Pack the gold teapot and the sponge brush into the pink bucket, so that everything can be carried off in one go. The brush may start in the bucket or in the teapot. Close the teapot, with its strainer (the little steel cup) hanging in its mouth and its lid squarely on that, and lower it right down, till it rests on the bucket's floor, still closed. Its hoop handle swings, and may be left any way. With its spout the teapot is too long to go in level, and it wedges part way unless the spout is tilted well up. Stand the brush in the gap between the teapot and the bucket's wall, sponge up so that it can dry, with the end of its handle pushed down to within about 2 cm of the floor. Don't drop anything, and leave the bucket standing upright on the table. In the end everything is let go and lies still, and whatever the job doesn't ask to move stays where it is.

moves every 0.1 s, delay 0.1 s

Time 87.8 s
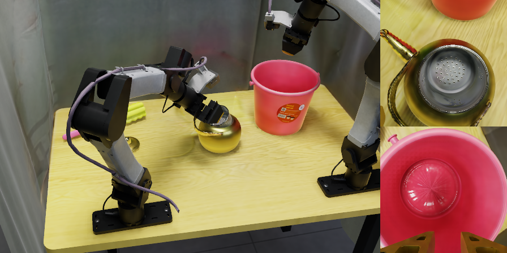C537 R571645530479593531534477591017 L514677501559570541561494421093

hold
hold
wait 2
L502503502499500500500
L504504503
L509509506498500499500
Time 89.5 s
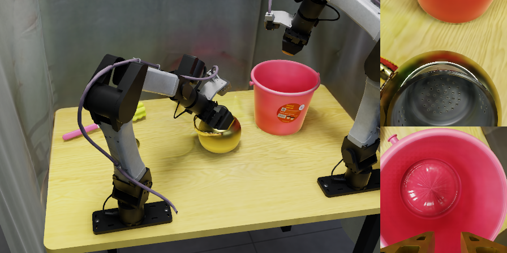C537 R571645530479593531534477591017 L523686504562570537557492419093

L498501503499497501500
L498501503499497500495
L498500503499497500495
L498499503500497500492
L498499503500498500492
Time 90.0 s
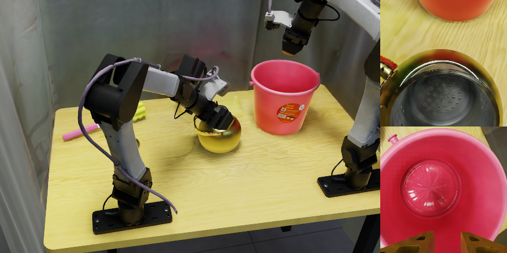C537 R571645530479593531534477591017 L523687504561570537558492419088

L499499502500498500492
L499499502500499500492
L500499501500499500492
L500499501500500500492
L500498501500500500492
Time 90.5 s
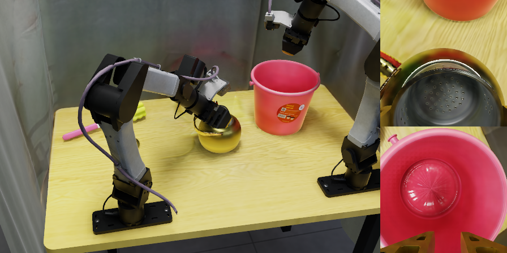C537 R571645530479593531534477591017 L522687505560571538560492421074

L500499501501500500492
L500498501501500500495
L500499501500500500506
L501498502500500501500
L503496502499500502500
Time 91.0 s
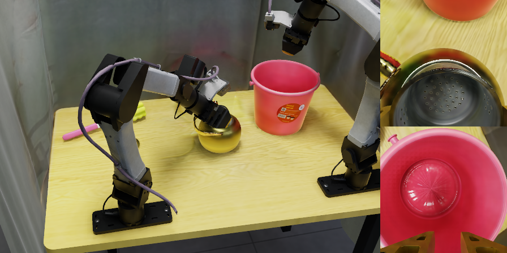C537 R571645530479593531534477591017 L522687505560571538560492421073

L503496502498500505500
L503496503497500507500
L503496503497501508500
L503496503496501509500
L503496503497501510500
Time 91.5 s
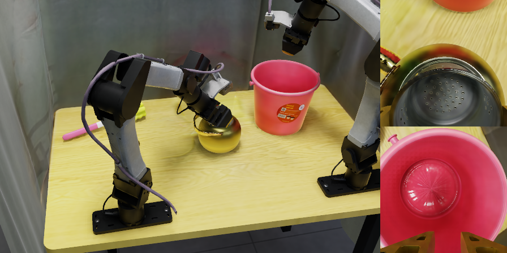C537 R571645530479593531534477591017 L522687505554578533561491422073

L503496503497501510500
L503496504498502510500
L503495504497502510500
L504495504497502511500
L504495505498502511500
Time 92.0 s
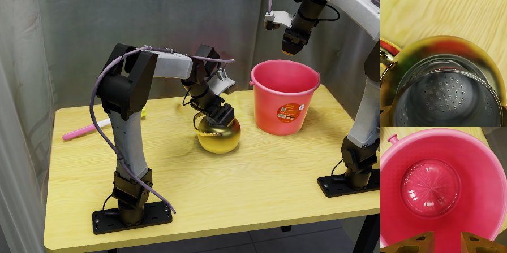C537 R571645530479593531534477591017 L522688505542587525563492423073

L504495505498502510500
L504495505498502510500
L504495505498502510500
L505496506498502510500
L505497505498502509500
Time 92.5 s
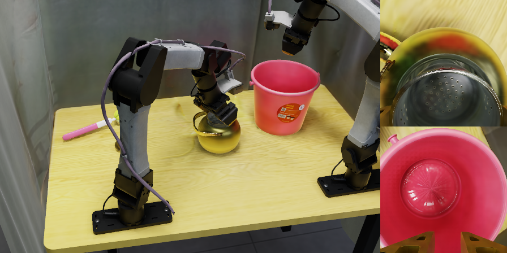C537 R571645530479593531534477591017 L523688505528595517563495423073

L505497505498502508500
L504498504499502506500
L504499504500501504500
L503500503
L503500502
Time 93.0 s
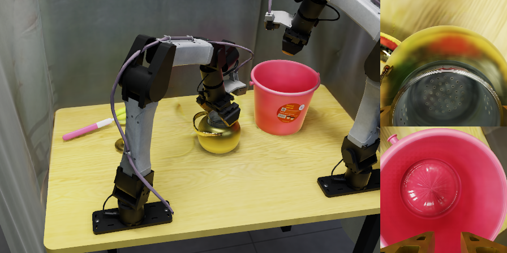C537 R571645530479593531534477591017 L523689506519597512563498422073

L503498502
L503498501
L503498501
L504498501
L503498501
L503498501
L503498501
L503498501
L502498502
L502498502
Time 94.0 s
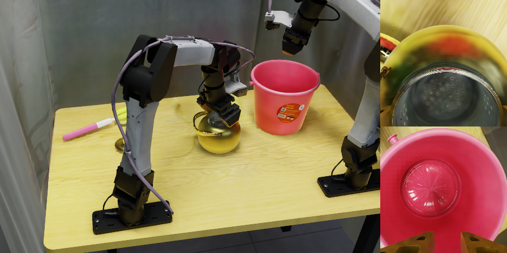C537 R571645530479593531534477591017 L524690506518598512563499422073

L501498501
hold
hold
hold
L500499500501501499520
L500499500500501500520
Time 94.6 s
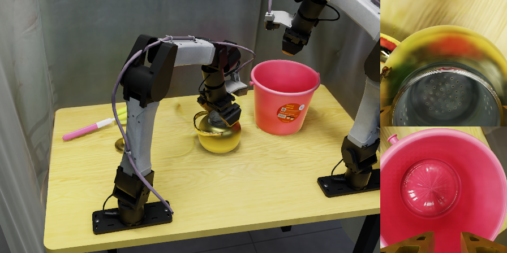C537 R571645530479593531534477591017 L524690506518598513562499422077

L500499500500501500512
hold
hold
L499501499
L499500499
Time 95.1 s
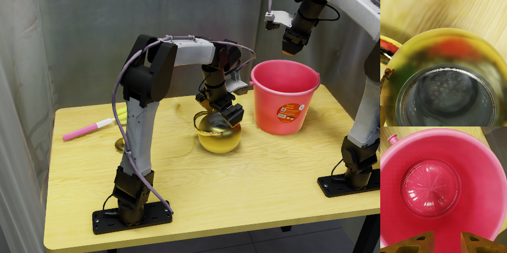C537 R571645530479593531534477591017 L524689506518597513562499422093

L499499499
L499496499
L499493499
L500486500
L500480501
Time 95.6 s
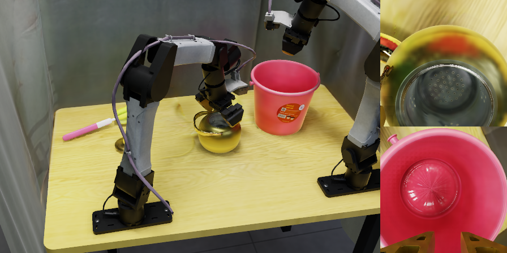C537 R571645530479593531534477591017 L524688506518598512562499421093

L498474501501499499500
L496470501501498499500
L482473500500495500500
L468477501500492500500
L471483501500492499500
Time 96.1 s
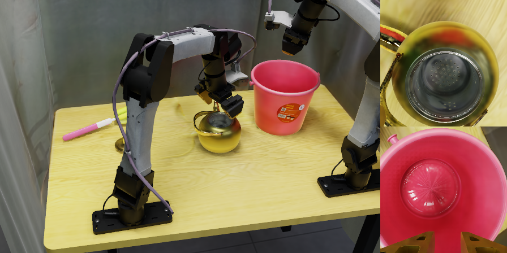C537 R571645530479593531534477591017 L522680505516598510563498422093

L466487500501492499500
L461493495499493501500
L456499492497493502500
L454503491496493502495
L453506490496493502495
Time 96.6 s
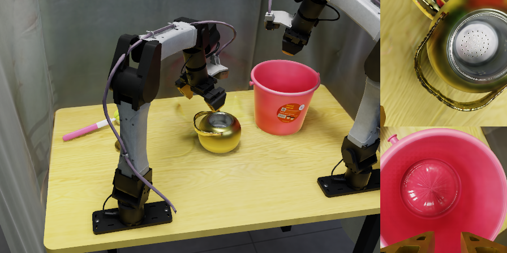C537 R571645530479593531534477591017 L508676506514598512571498429092

L452508488496493502500
L453509489496493502492
L454511489496494502495
L454513489495494502494
L454515489495494503492
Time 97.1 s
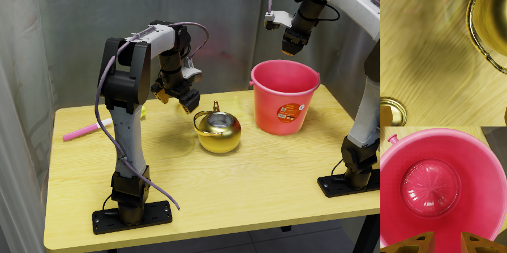C537 R571645530479593531534477591017 L489679505510599509578498438081

L455516490495494503492
L455516490496494503492
L468511490497496502494
L469512491497496502492
L466513493498495502492
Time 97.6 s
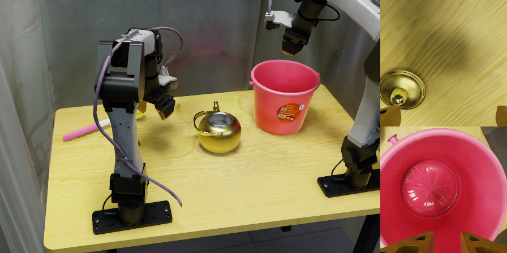C537 R571645530479593531534477591017 L473684503506600503583497445067

L460516493497494503493
L470514492497496503500
L476515492497497502492
L478518492496497502492
L478518492496496502494
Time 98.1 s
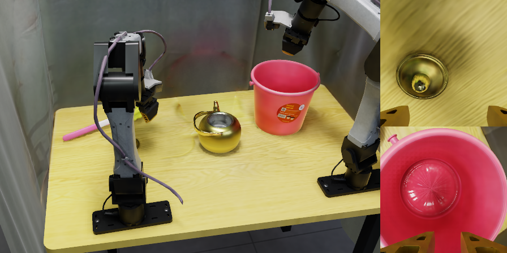C537 R571645530479593531534477591017 L462687503503600503587499450054

L481518492495496501500
L484518492495497501500
L487517492495497501500
L489516491496497501500
L490516491496497501500
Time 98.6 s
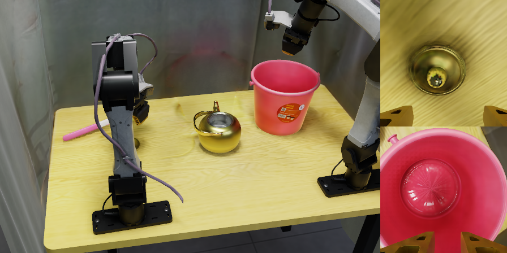C537 R571645530479593531534477591017 L456690503502600502588499453051

L489516491496497500500
L489516491495497500500
L491515491495498500500
L494513492496498500500
L496511492497498500500
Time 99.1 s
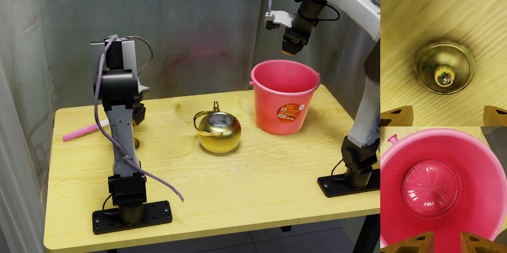C537 R571645530479593531534477591017 L453692503501600501589499455051

L496511492497498500500
L497511491496498500500
L497510491496498500500
L498508493497499500500
L498505496
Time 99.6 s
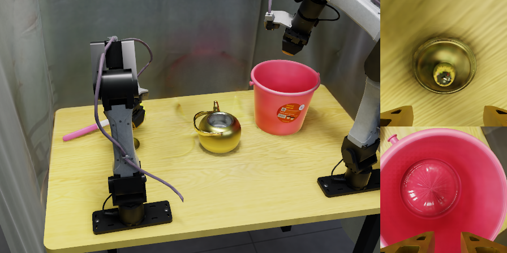C537 R571645530479593531534477591017 L453694501501600499590499456051

L499503499
hold
hold
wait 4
L500506502
L499513504
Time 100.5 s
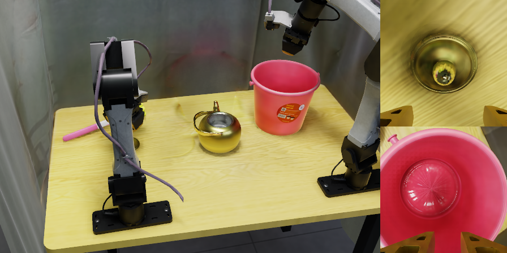C537 R571645530479593531534477591017 L452695501501600498590498456050

L499522504
L500527502
L500526500
L500522498
L500514498
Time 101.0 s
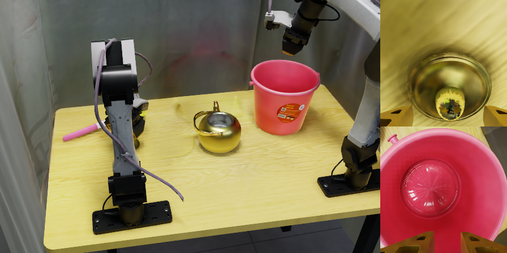C537 R571645530479593531534477591017 L452705503501600498590499456050

L500509499
L500504500
hold
hold
hold
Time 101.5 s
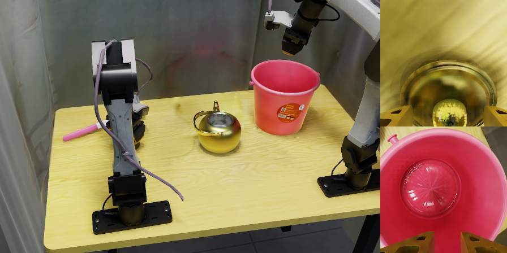C537 R571645530479593531534477591017 L452708502501600498590498456050

L500500500500500500495
L500500500500500500495
L500500500500500500492
L500500500500500500492
L500500500500500500492
L500500500500500500492
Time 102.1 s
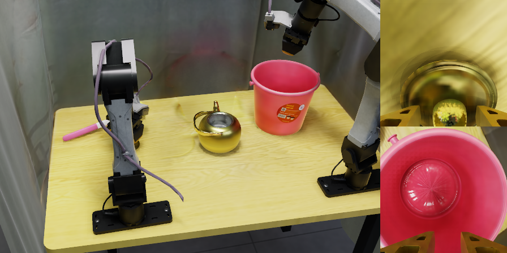C537 R571645530479593531534477591017 L452708502501600498590498456038

L500500500500500500492
L500500500500500500492
L500500500500500500492
L500500500500500500492
L500500500500500500492
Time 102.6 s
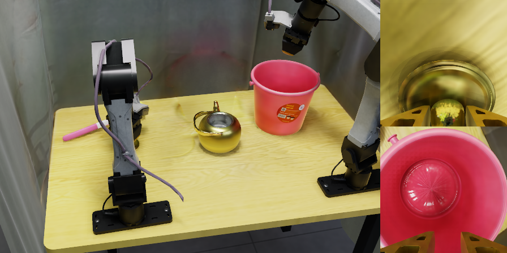C537 R571645530479593531534477591017 L452708502501600498590498456024

L500500500500500500492
L500500500500500500495
L500500500500500500506
L500496500
L500493500
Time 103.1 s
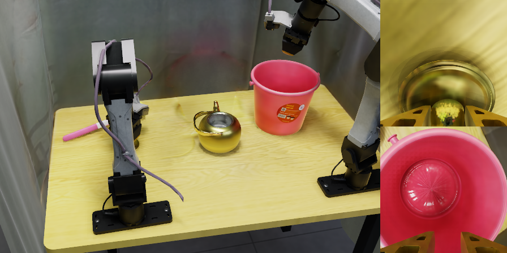C537 R571645530479593531534477591017 L452708502501600498590498456024

L503484501501498499500
L505475503503496499500
L515465507505494498500
L524455516509491497500
L538448523512489496500
L548446523512488495500
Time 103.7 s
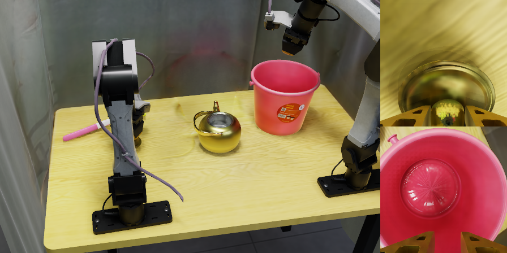C537 R571645530479593531534477591017 L455702501502600495592496460024

L554446521510487494500
L556446520510486493500
L557446519510485492500
L558446516509485492500
L555453512508485493500
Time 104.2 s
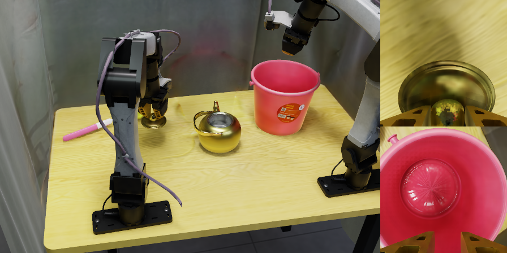C537 R571645530479593531534477591017 L476687507506600502595495469024

L551461510507486493500
L545469507504487494500
L545475505503488494500
L547479504503489494500
L547481502503489494500
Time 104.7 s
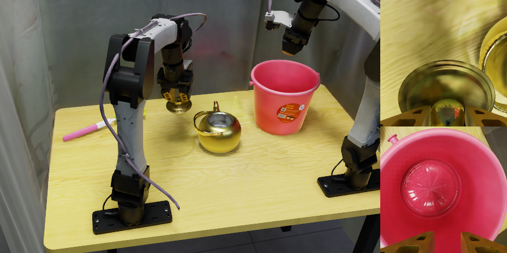C537 R571645530479593531534477591017 L494676510510599510597492479024

L547485501503489494500
L546490499503488495500
L542493498503489495500
L532491502504490496500
L525492502505491496500
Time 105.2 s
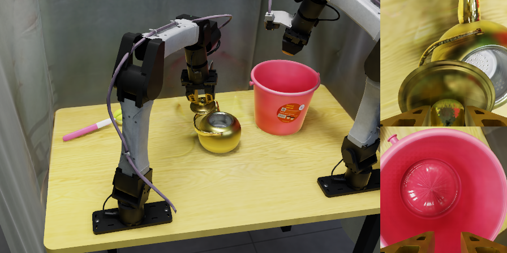C537 R571645530479593531534477591017 L511676508513599511598488488024

L522493502505492496500
L521495500504493497500
L517497497503494498500
L514499497502495499500
L510500497501495499500
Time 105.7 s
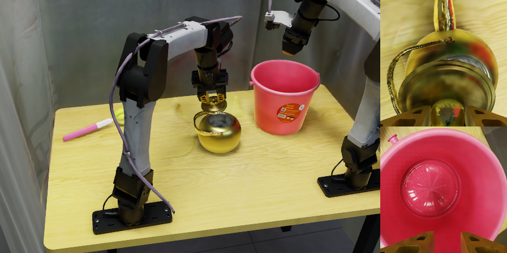C537 R571645530479593531534477591017 L519676508516597516599484494024

L508502496501496499500
L508504495501496500500
L508504493501496500500
L508502494502497499500
L505499496502497499500
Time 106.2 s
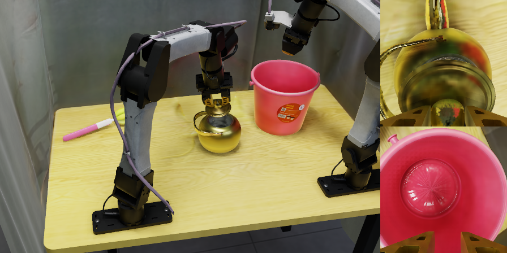C537 R571645530479593531534477591017 L521678507516597517599484497024

L503496496
L503493498
L503492498
L503492498
L503492498
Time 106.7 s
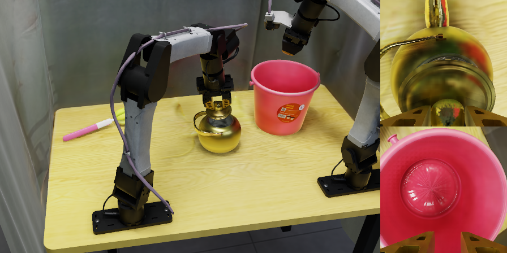C537 R571645530479593531534477591017 L522679507516597517599484499024

L502492498
L501492499
L501493500
L500494500
L500496500
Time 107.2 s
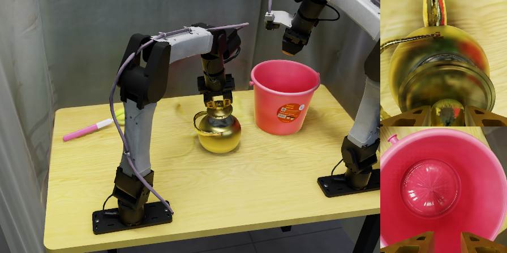C537 R571645530479593531534477591017 L522678506516597518599484499024

hold
hold
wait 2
L503505500
L505511499
L504518498
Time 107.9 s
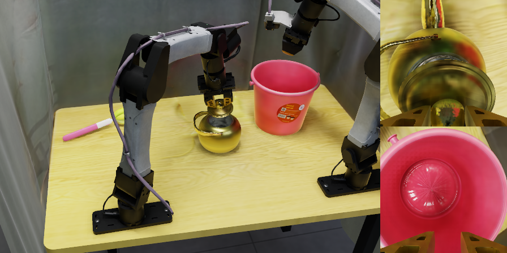C537 R571645530479593531534477591017 L523678507517596520598483499024

L501522496
L499519497498500502500
L498516497498500502500
L497513497
L496512495
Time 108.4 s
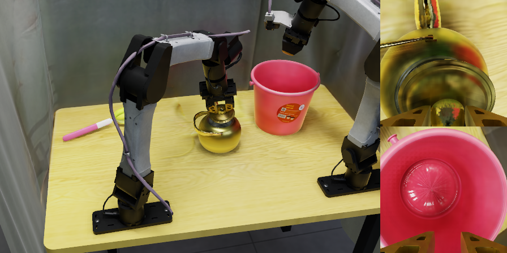C537 R571645530479593531534477591017 L524683507518596520598482498024

L496510495
L496508495
L496506495
L495506494
L496507495495500504500
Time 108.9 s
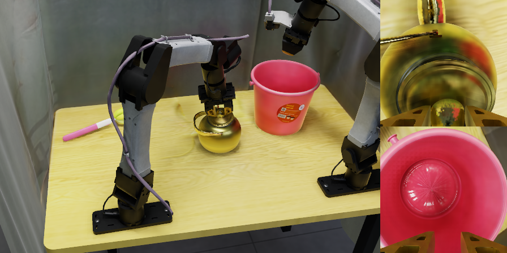C537 R571645530479593531534477591017 L523685505517596520598482498024

L497508496492500506500
L500508500490500507500
L503509503490500508500
L503510504490500508500
L503509504490500508500
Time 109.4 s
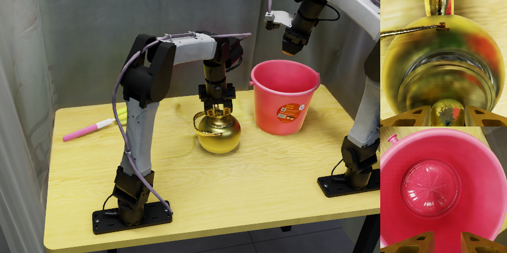C537 R571645530479593531534477591017 L522685504511599512599489500024

L503509504490500508500
L503509504489500508500
L503509503492500506500
L503508503496500503500
L502507503497500502522
